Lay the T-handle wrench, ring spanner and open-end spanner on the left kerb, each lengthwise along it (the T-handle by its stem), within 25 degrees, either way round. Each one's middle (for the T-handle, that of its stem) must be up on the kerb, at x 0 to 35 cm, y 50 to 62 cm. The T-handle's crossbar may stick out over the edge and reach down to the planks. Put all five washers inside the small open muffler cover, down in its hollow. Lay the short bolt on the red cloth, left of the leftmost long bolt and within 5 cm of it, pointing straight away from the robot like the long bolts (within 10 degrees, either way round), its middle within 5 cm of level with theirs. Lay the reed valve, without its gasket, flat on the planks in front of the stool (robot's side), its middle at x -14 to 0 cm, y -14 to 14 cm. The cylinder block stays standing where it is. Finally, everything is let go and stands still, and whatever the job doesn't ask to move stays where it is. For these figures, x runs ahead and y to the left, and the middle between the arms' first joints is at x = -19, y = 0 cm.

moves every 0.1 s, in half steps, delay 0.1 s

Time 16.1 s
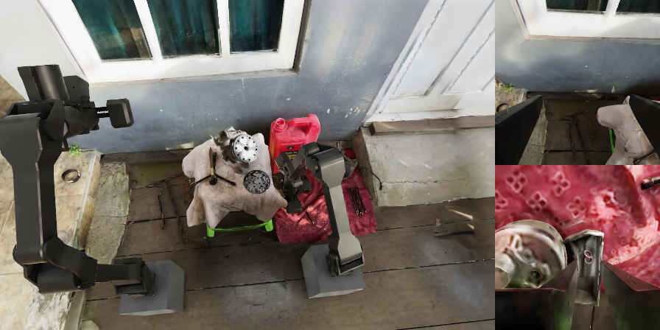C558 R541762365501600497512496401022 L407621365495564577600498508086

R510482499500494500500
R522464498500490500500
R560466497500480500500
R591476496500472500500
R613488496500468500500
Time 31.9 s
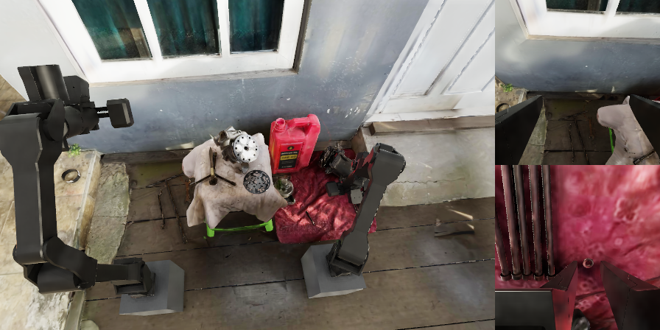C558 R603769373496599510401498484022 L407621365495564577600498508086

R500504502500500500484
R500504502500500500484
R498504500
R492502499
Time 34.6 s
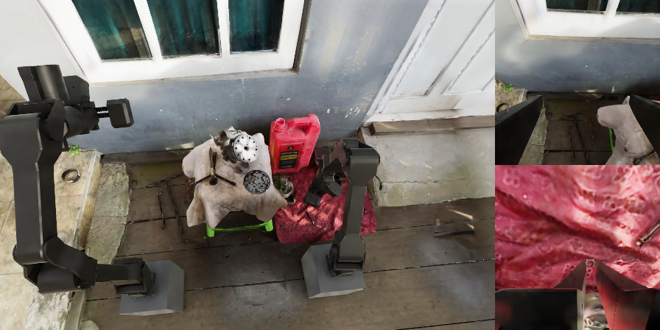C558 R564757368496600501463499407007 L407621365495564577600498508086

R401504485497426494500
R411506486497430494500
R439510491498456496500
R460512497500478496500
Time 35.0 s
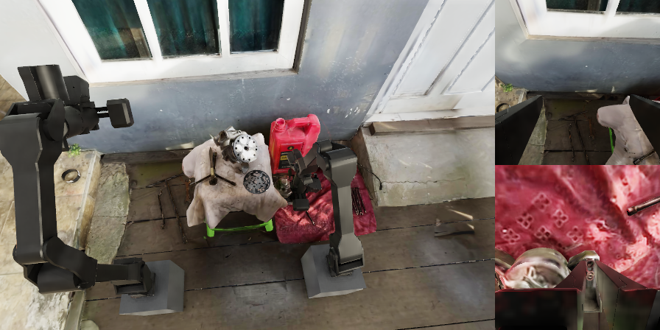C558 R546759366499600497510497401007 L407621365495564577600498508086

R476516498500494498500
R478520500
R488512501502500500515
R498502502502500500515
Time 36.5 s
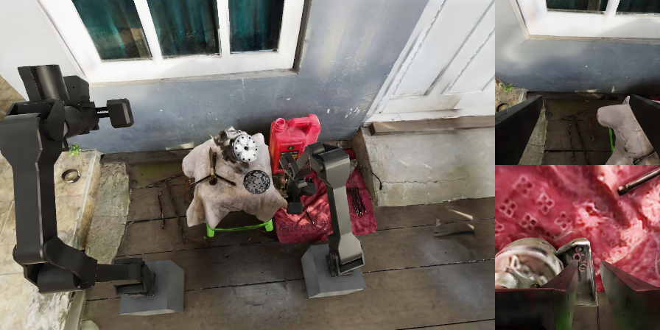C558 R545759362500600497491497401022 L407621365495564577600498508086

R548502460500578500500
R550506458500578500500
R550508460500576500500
R550508460500576500500
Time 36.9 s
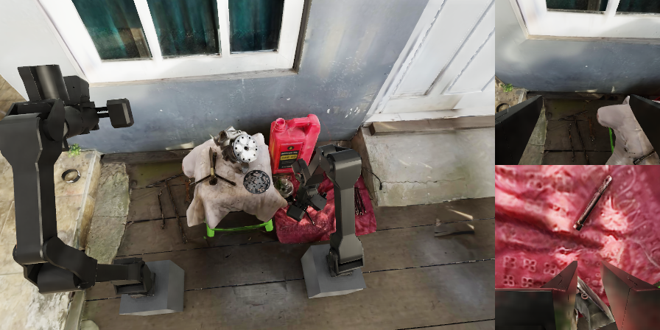C558 R556760352500600497436498424022 L407621365495564577600498508086

R546506460500572500500
R543506464500568500500
R524504480500538500500
R509502493500512500500
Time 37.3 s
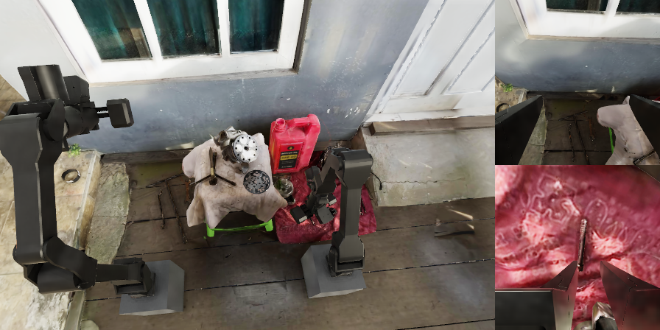C558 R563761345500600497409499459022 L407621365495564577600498508086

hold
hold
hold
hold
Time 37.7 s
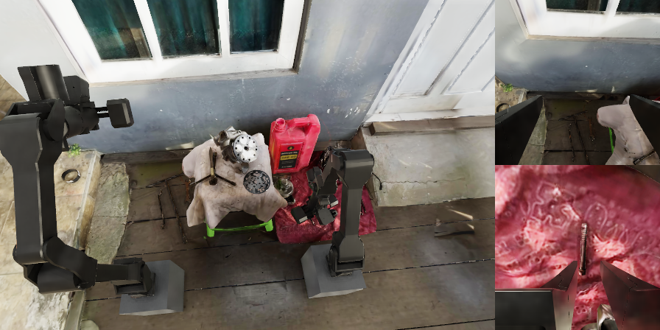C558 R563761345500600497410499457022 L407621365495564577600498508086

R500512500500502500500
R500524504500506500500
R502536504500508500500
R502540504500508500500
R502530502
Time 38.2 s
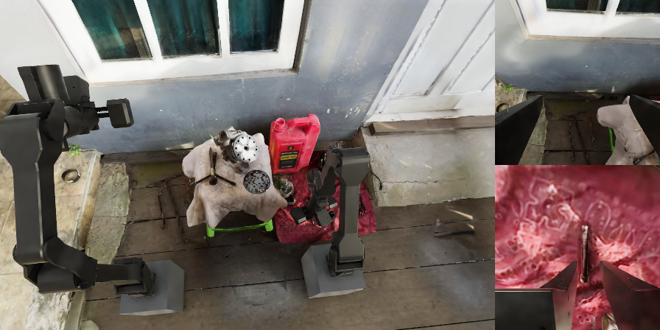C558 R563767345500600497408499461022 L407621365495564577600498508086

R500516500
R500506500500500500478
R500502500500500500478
R500500500500500500493
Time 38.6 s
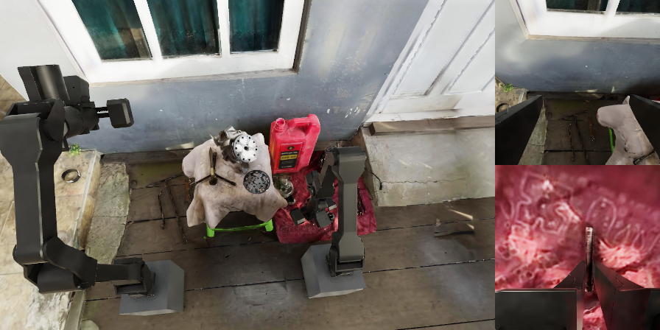C558 R563769345500600497408499462005 L407621365495564577600498508086

R500500502500500500495
R500500502500500500495
R500500500500500500495
hold
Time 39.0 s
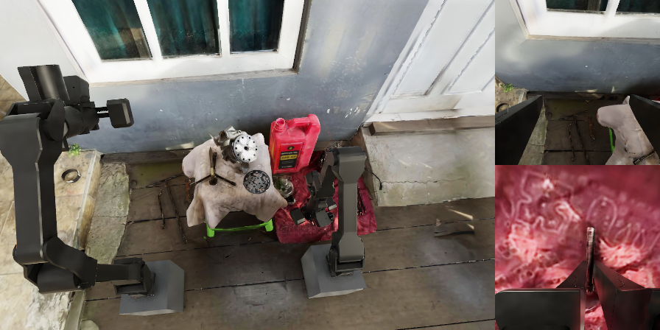C558 R563769345500600497408499462005 L407621365495564577600498508086

R504480500500504500495
R506458503500508500495
R545456518500514500495
R581466533500520500495
R608482547500520498495
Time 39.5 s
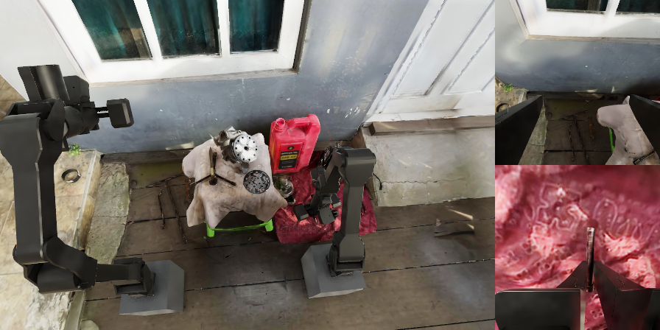C558 R571761348499600497404498471005 L407621365495564577600498508086

R612494548500518498495
R616498548500520500495
R616498546500520500495
R607504543500518500495
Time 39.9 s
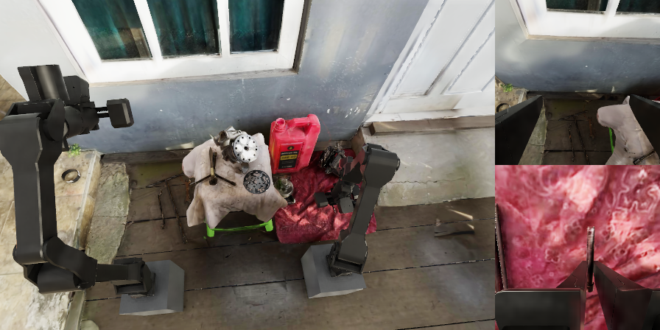C558 R593761359499600498401499485005 L407621365495564577600498508086

R597510540500518500495
R560528523500510500495
R531540513
R508534505
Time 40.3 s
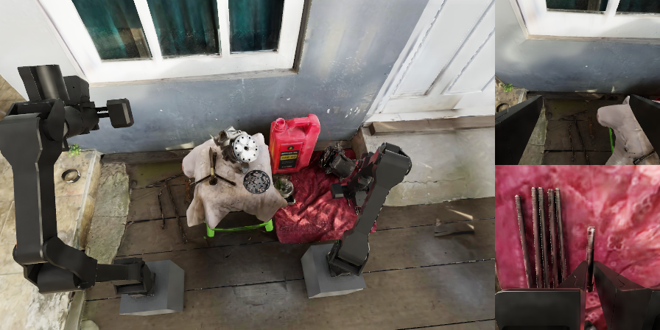C558 R606766363499600497400499492005 L407621365495564577600498508086

R504518502
R500506500500502500517
R500502500500502500517
R502500502500500500515
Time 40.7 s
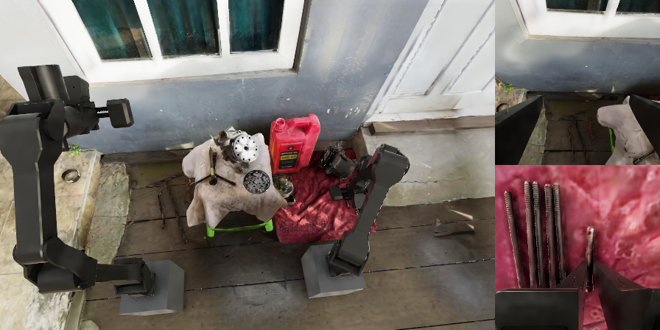C558 R606769364499600498400499492024 L407621365495564577600498508086

hold
hold
hold
hold
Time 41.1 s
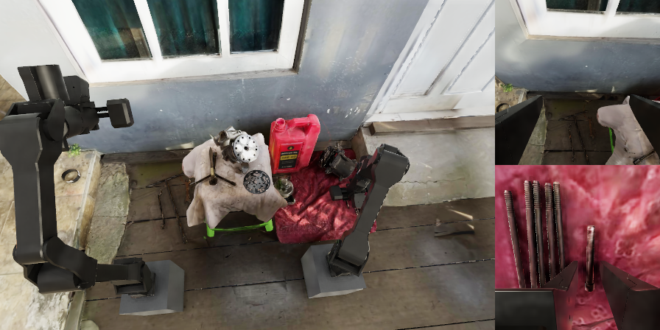C558 R606769364499600498400499492021 L407621365495564577600498508086

hold
R498478500500496502500
R498454502502490502500
R484420497504482502506
R471396489506478503506
R451388484506474504509
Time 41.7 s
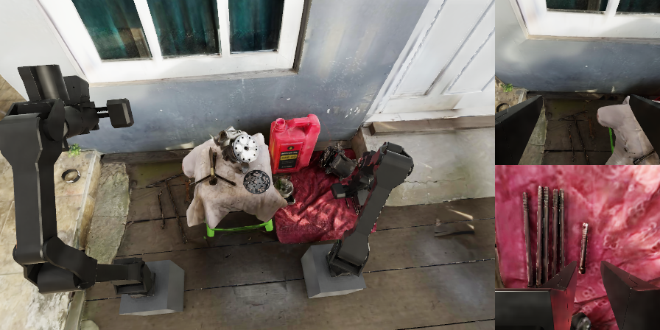C558 R604754363497600500402497482027 L407621365495564577600498508086

R439390481506474504505
R432392478506474504508
R433392480506474503505
R433392480506472503507
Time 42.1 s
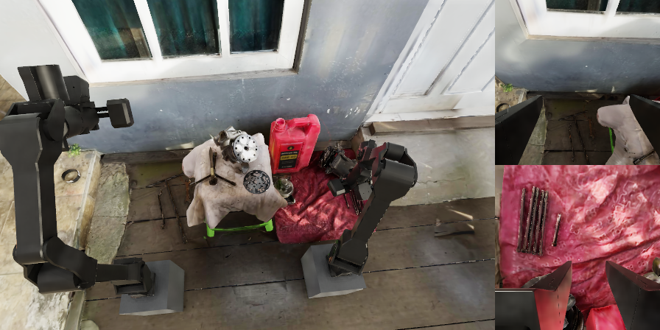C558 R592732360494600503407495464036 L407621365495564577600498508086

R434392476506472504500
R432392478506474504508
R430394478506474504506
R423398479506472504508
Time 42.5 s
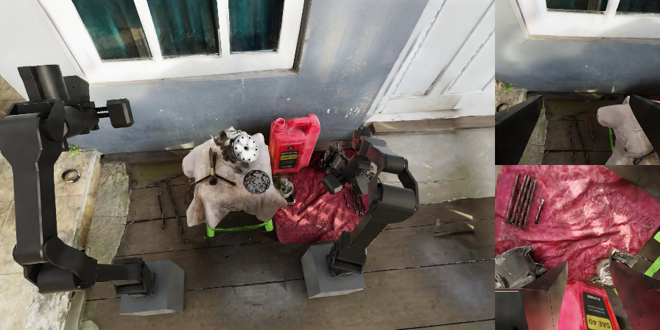C558 R578711356490599505415494447045 L407621365495564577600498508086

R418402477508472505505
R408412478508470505508
R402420477506470504505
R394432477506470504505
